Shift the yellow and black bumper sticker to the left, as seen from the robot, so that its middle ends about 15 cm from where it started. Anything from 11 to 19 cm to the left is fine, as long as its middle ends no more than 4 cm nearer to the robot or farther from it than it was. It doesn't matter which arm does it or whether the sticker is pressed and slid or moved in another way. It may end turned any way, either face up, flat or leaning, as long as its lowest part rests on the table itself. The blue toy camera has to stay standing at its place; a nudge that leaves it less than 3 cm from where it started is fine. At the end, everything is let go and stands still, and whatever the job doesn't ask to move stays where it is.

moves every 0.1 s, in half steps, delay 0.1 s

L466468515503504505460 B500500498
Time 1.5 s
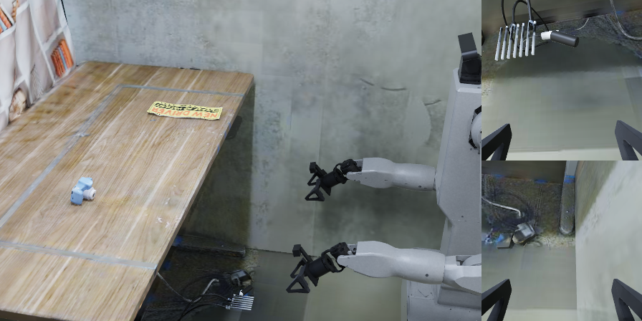C529 R568871842425562523518486597089e714839803 L542873699423563508523515596089e690840675 E500518

R499498504 L436438529508506511460
R499498504 L419408543509508513460
L418396547509508515460
L433400552508508511460
L443402552508508509475
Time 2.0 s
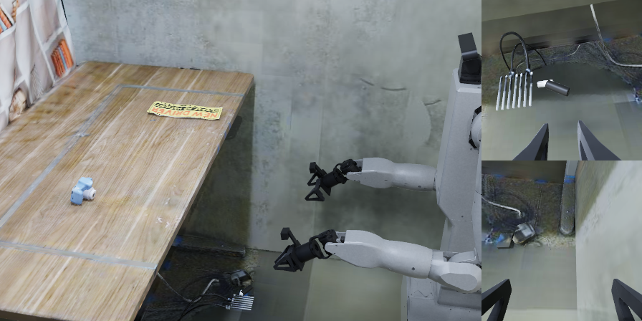C529 R568871842425562523518486597089e714839803 L528856706419556516527511596015e679839677 E500518

L452400556508508509495
L459398559507508507500
L467396562505508505500
L470390567505508507500
L475388568505508507500
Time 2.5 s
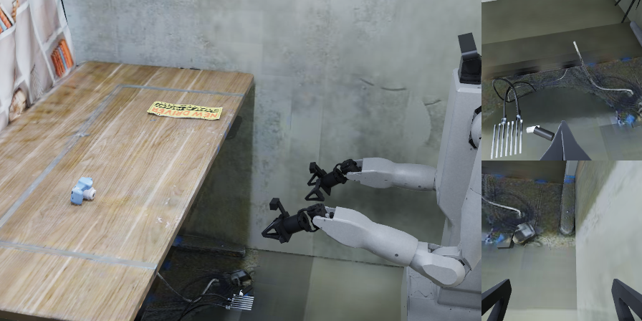C529 R568871842425562523518486597089e714839803 L518833719418552524532508594000e664836681 E500518

L479392567507508503500
L485392568507508503500
L487388568505506503500
L493392567502506502500e376426347
L494388560498508498500e356402327
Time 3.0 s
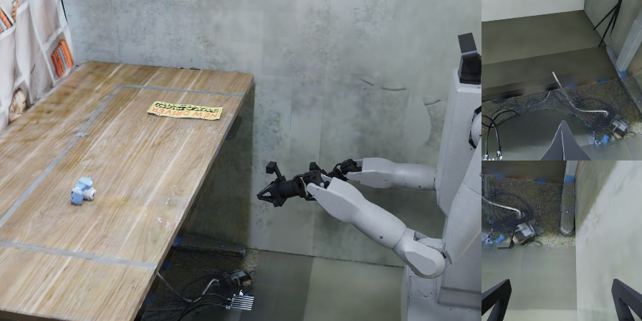C529 R568871842425562523518486597089e714839803 L515807737418546534539502592000e650831684 E500518

L488370551496504499500e340382342
L492354565495506497500e334366372
L495334578498506498500e331354407
L497370556e365374425
L500368561495504497500e375378455
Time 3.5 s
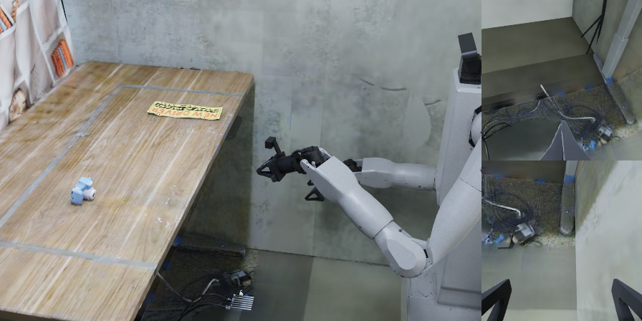C529 R568871842425562523518486597089e714839803 L514789748420546538543501590000e630818667 E500518

L500360569497504496500e376374480
L496348572497504496500e378368500
L494338583e377360518
L494374564e402378507
L493368569498502498500e408382528
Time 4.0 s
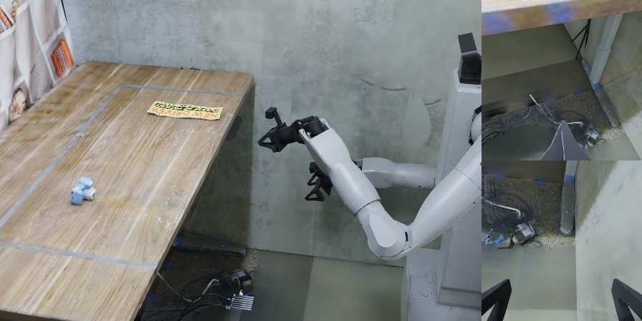C529 R568871842425562523518486597089e714839803 L516769761422548541547500588000e612800665 E500518

L484360575498502498500e409374545
L478350582498502498500e412366560
L457352590e415360576
L443356601500504498500e421354587
L450392575e442386569
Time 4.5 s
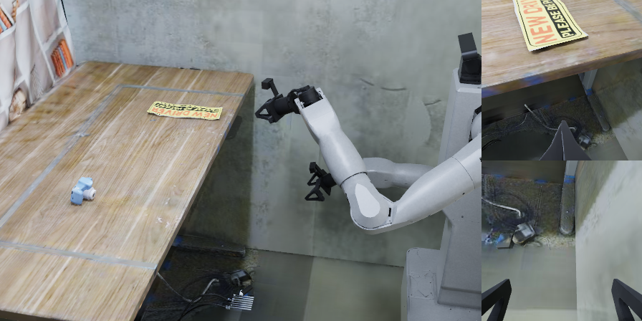C529 R568871842425562523518486597089e714839803 L512748773424549543549500587000e598781671 E500518

L463424548e463418548
L481454526e481454526
L493484507
L498512500
L495522497
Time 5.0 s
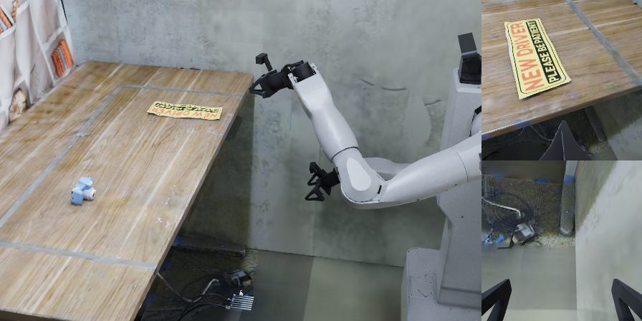C529 R568871842425562523518486597089e714839803 L508732782424548544550500587000e591767679 E500518

L495516497
L497508496
L498504498
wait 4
B505500500
B510500500
B515500500
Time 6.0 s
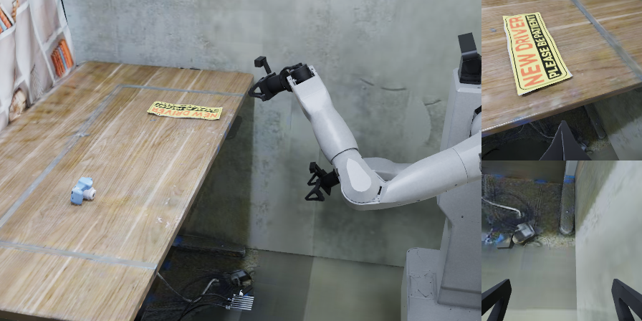C529 R568871842425562523518486597089e714839804 L507734782424549543550500587000e591768679 E500518

B518500500
B520500500
B520500500
B520500500
B520500500
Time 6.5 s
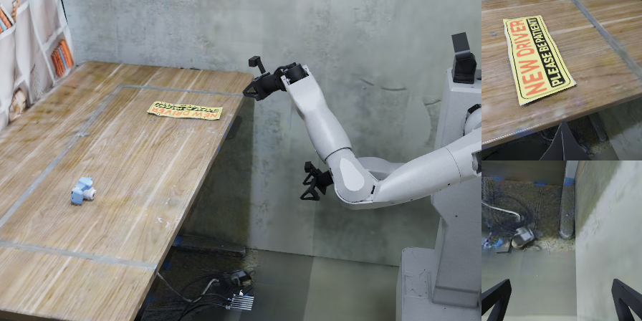C529 R562871843425562523518486597089e709839805 L502734783424549543550500587000e586768680 E500518

B520500500
B520500499
B520500500
B520500500
B520500500
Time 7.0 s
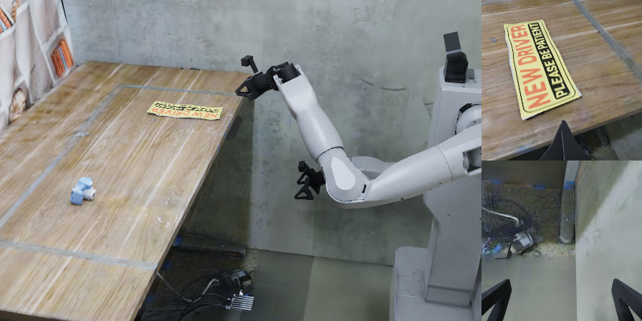C529 R556871844425562523518486597089e703839806 L496734784424549543550500587000e580768681 E500518

B521500500
B521500500
B521500500
B520500500
B520500500
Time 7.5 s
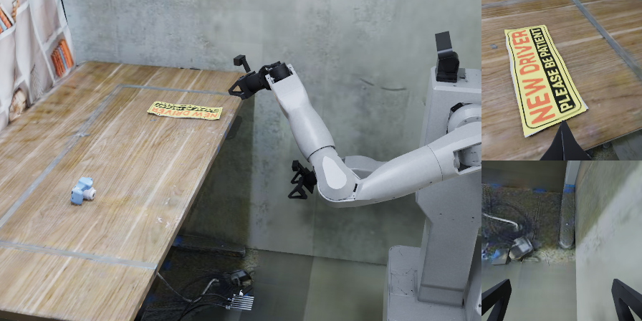C529 R550871846425562523518486597089e696839807 L489734785424549543550500587000e574768683 E500518

B520500500
B520500500
B520500500
B520500500
B520500500
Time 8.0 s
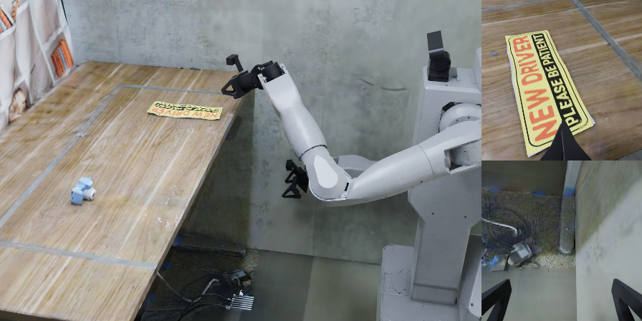C529 R544871847425562523518486597089e690839808 L483734786424549543550500587000e568768684 E500518

B520500500
B520500500
B520500500
B520500500
B520500500
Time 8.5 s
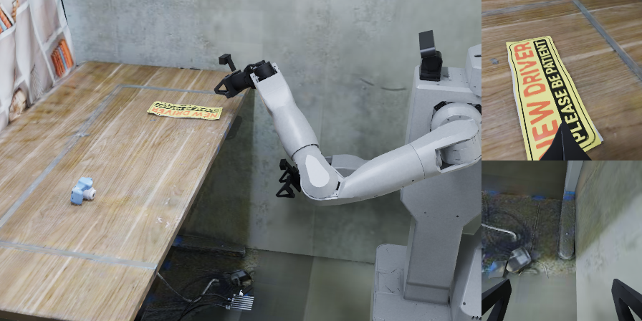C529 R538871848425562523518486597089e684839809 L477734787424549543550500587000e561768685 E500518

B520500500
B520500500
B520500500
B516500500
B511500500
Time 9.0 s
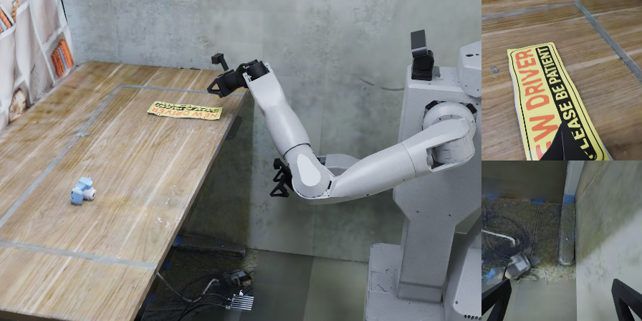C529 R531871849425562523518486597089e678839811 L471734789424549543550500587000e556768686 E500518

B506500500
hold
hold
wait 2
L473512499496498491500
L447526500491498484500
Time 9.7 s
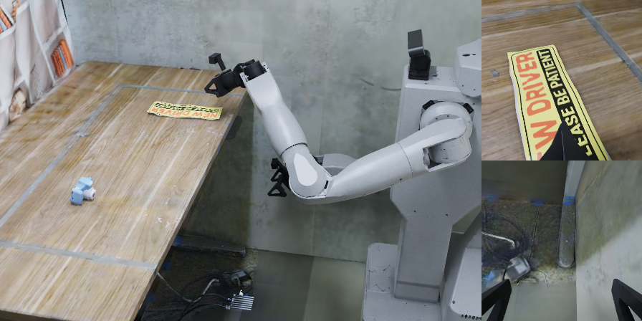C529 R530871850425562523518486597089e676839811 L468735789425550543549500587000e553766687 E500518

L435530501488496480500e476416503
L437510500491498484500e476406505
L432496497493498487500
L431500489494494489500
L438518496494496489500
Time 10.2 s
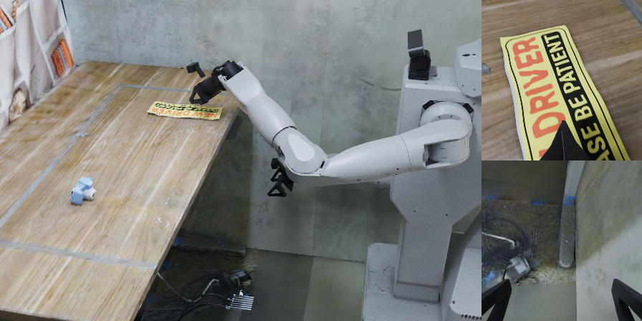C529 R530871850425562523518486597089e676839811 L453745789433565536548500588000e550752689 E500518

L444530507496500491500e492444532
L449534510496500493500
L470524504
L491522504
L504530507e500484488
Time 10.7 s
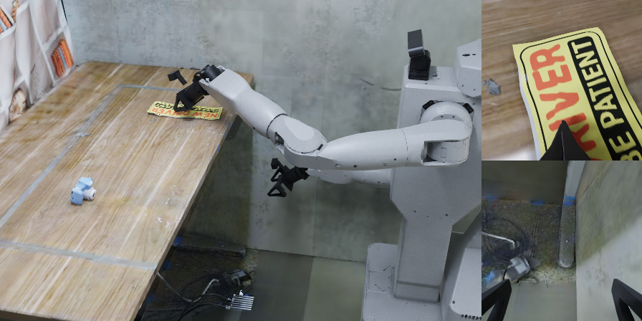C529 R530871849425562523518486597089e676839811 L442753788437571533546500589000e548742695 E500518

L503532505e499476484
L500524490
L498530482
L494530458
L490528439e502484449
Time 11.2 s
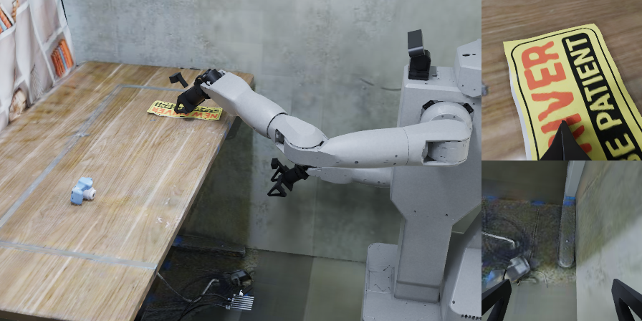C529 R530871850425562523518486597089e676839811 L442755790437568536548498588000e548739691 E500518

L486528417495498497500e504476436
L480524398491496496500
L481528406493496495500
L484528409493496497500
L487528415493498497500
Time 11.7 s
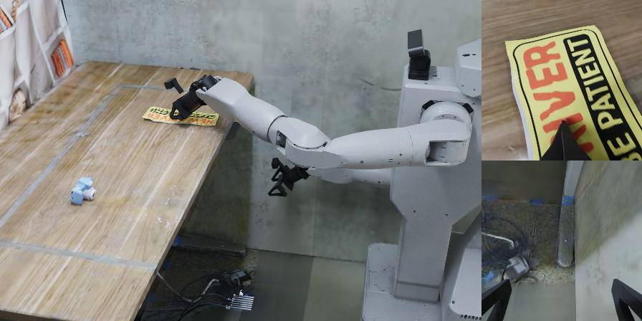C529 R530871850425562523519486597089e676839811 L439755776437568537548498588000e549735679 E500518

L488528421493498497500e508480449
L485528415493498495500e510474449
L485524407493498495500
L487528427495496495500
L490528441493496497500
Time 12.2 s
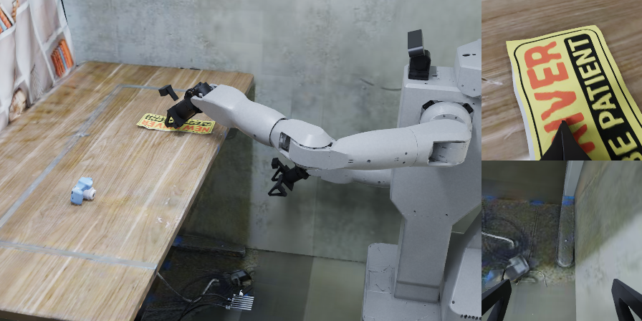C529 R530871850425562523519486597089e676839811 L436755760437568537549498587000e550731669 E500518

L495528454493498497500
L500502467495500497500
L504476479495500495500e502470491
L518438478495500497540e507454482
L531402480498500498540
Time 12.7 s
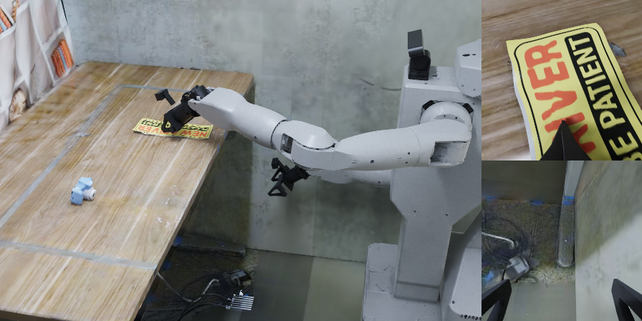C529 R530871850425562523519486597089e676839811 L435755752438571534548500588004e552729664 E500518

L553388471500500502540
L566382464503500504540
L548430474502500502540
L515476483500500502535e512480477
L499502494498500500518e503488495
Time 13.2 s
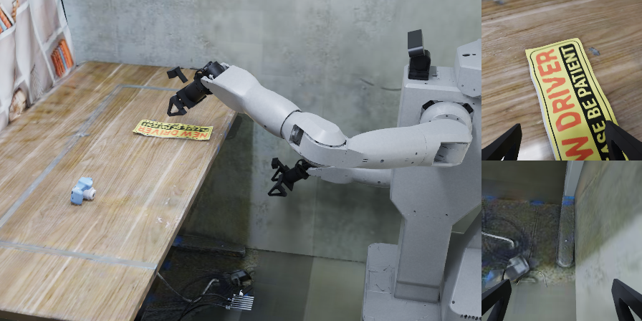C529 R530871850425562523518486597089e676839811 L446733745437570534547500588077e556720654 E500518

L501512504498500498507
L502496508
L504494509
L503498505
hold
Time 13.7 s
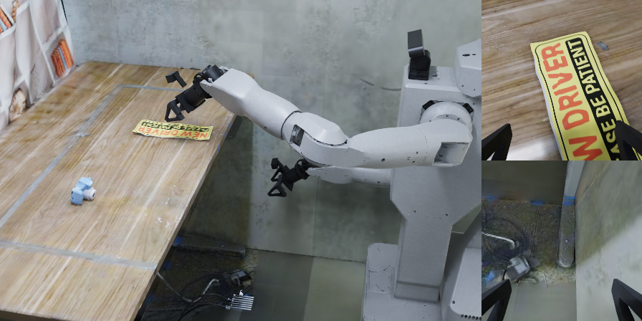C529 R530871850425562523518486597089e676839811 L446736744438571533547500588088e556720653 E500518

hold
hold
hold
hold
hold
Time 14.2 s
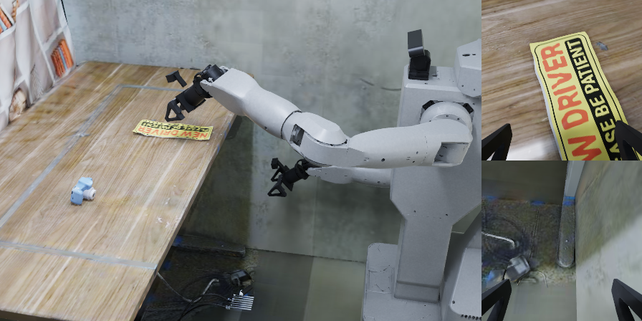C529 R530871850425562523518486597089e676839811 L446736744438571533547500588088e556720653 E500518

hold
hold
hold
hold
hold
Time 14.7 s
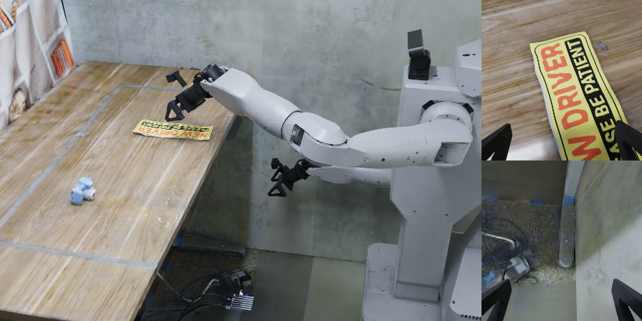C529 R530871850425562523518486597089e676839811 L446736744438571533547500588088e556720653 E500518

hold
hold
hold
hold
hold
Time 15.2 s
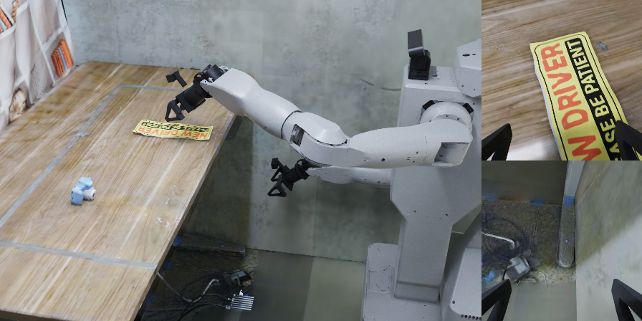C529 R530871850425562523518486597089e676839811 L446736744438571533547500588088e556720653 E500518

done
